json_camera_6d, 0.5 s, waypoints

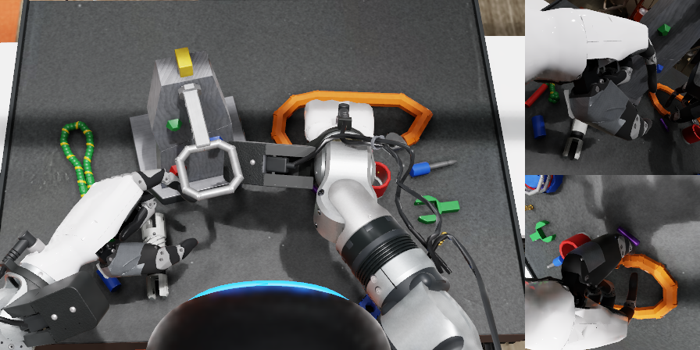R 60 -22 939, -18 40 90, 11 -90 43, 29, tips 5 78 183, -5 124 179, -14 82 116, -32 84 115, -51 89 116. L -77 47 780, 89 5 45, 3 98 -18, 38, tips -3 -71 184, -12 -126 180, -21 -81 116, -38 -83 114, -56 -87 113. Camera 861, 3 -42 -91
{"right": {"position": [0.060, -0.022, 0.939], "rotation": [-0.978, -0.171, -0.118, 0.105, -0.899, 0.426], "gripper": 0.029, "thumb": [0.005, 0.078, 0.183], "index": [-0.005, 0.124, 0.179], "middle": [-0.014, 0.082, 0.116], "ring": [-0.032, 0.084, 0.115], "little": [-0.051, 0.089, 0.116]}, "left": {"position": [-0.077, 0.047, 0.780], "rotation": [0.454, -0.171, -0.874, 0.033, 0.984, -0.176], "gripper": 0.038, "thumb": [-0.003, -0.071, 0.184], "index": [-0.012, -0.126, 0.180], "middle": [-0.021, -0.081, 0.116], "ring": [-0.038, -0.083, 0.114], "little": [-0.056, -0.087, 0.113]}}

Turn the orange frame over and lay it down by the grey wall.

{"right": {"position": [0.058, -0.019, 0.949], "rotation": [-0.978, -0.168, -0.119, 0.103, -0.899, 0.426], "gripper": 0.026, "thumb": [0.005, 0.078, 0.183], "index": [-0.005, 0.124, 0.179], "middle": [-0.014, 0.082, 0.116], "ring": [-0.032, 0.084, 0.115], "little": [-0.051, 0.089, 0.116]}, "left": {"position": [-0.077, 0.047, 0.780], "rotation": [0.454, -0.170, -0.874, 0.032, 0.984, -0.175], "gripper": 0.044, "thumb": [-0.003, -0.071, 0.184], "index": [-0.012, -0.126, 0.180], "middle": [-0.021, -0.081, 0.116], "ring": [-0.038, -0.083, 0.114], "little": [-0.056, -0.087, 0.113]}}
